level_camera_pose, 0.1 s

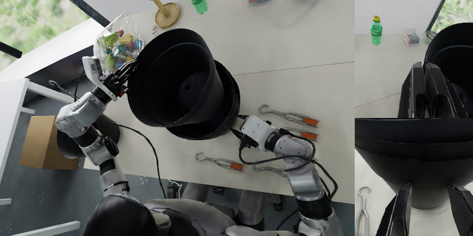R -96 583 139, -77 31 55, 58 1 81, 35. L -307 375 280, 57 29 77, 82 -28 -50, 3. Camera 718, -42 87 27, 90 44 0
R476646285423531555558501581035 L423594320557529577582472450003

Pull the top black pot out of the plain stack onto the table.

R476646285423531555558500581034 L423592320558527577581470449000
